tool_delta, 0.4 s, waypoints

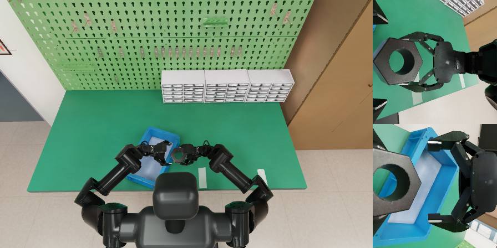R -41 1221 618, -77 62 16, -1 -26 97, 86. L -83 1179 605, 76 62 18, 1 26 -97, 107. Camera 1403, 0 82 57, 100 0 0

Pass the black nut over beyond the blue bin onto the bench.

R500500500500500500484 L492500539500500500500
